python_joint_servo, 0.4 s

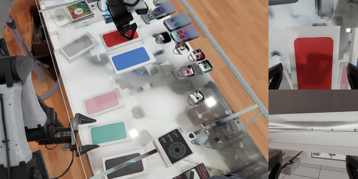R joints 71 149 27 37 69 -96, 206 -133 37, 89 -28 -35, 29 96 -2, 98. L joints -13 130 108 -55 1 -8, 480 142 204, 21 -6 -98, -9 -100 4, 97. Camera 227 -425 874, 21 41 -89, 89 -46 0
right.servo_j([1.240, 2.604, 0.472, 0.638, 1.209, -1.674])
right.gripper.move(0.098)
left.servo_j([-0.219, 2.261, 1.877, -0.963, 0.011, -0.133])
left.gripper.move(0.097)

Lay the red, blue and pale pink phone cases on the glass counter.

right.servo_j([1.432, 2.489, 0.541, 0.273, 1.148, -1.515])
left.servo_j([-0.230, 1.938, 1.567, -0.873, 0.015, -0.082])
left.gripper.move(0.098)
